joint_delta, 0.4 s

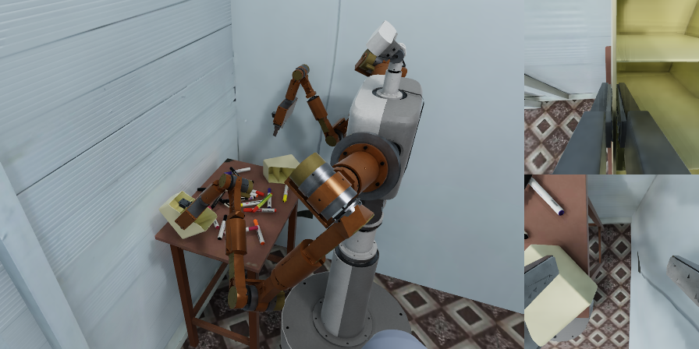R joints 118 -81 -62 -116 16 132 -2, 425 -457 180, 27 2 -96, 0 -100 -2, 84. L joints 58 95 -52 -100 7 93 -53, 536 207 125, 63 -3 -77, -5 -100 1, 2. Camera -75 994 971, 31 -77 -56, -93 -37 0

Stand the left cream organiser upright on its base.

L490503494502488512505498
